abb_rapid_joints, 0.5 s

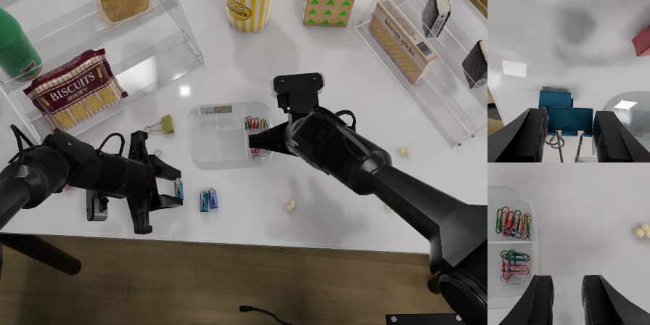R joints 38 105 -71 -22 37 50, 352 -67 82, 42 5 -91, 12 -99 0, 18. L joints -9 100 -45 -56 47 -66, 265 131 53, 11 -59 -80, 99 15 3, 31. Camera 7 6 850, 36 1 -93, 4 -100 0
T_ROB_R: MoveAbsJ [37.7,104.7,-71.0,-21.9,36.7,50.0], vmax, fine, tool0;
T_ROB_R: g_MoveTo 18.0;
T_ROB_L: MoveAbsJ [-9.2,99.7,-44.7,-55.6,46.7,-65.5], vmax, fine, tool0;
T_ROB_L: g_MoveTo 31.0;

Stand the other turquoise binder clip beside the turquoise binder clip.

T_ROB_R: g_MoveTo 17.7;
T_ROB_L: MoveAbsJ [-12.3,104.3,-42.9,-62.0,44.4,-59.0], vmax, fine, tool0;
T_ROB_L: g_MoveTo 28.4;
